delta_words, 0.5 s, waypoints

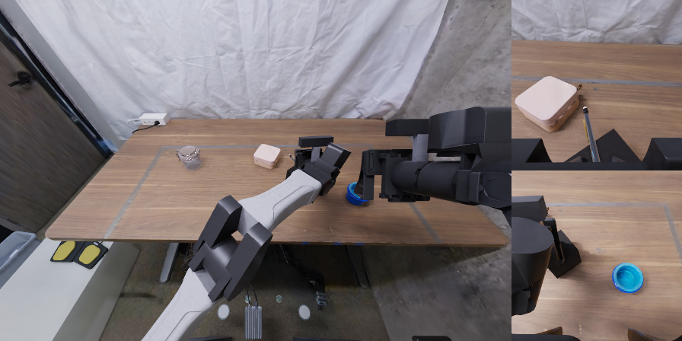R 278 336 247, 2 69 73, 100 -1 -2, 74. L 160 458 443, -8 39 92, 100 1 9, 35. Camera 543, -1 73 69, 100 1 0

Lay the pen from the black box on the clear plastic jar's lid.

R right 0 L down 4 tipaway 0 close 30
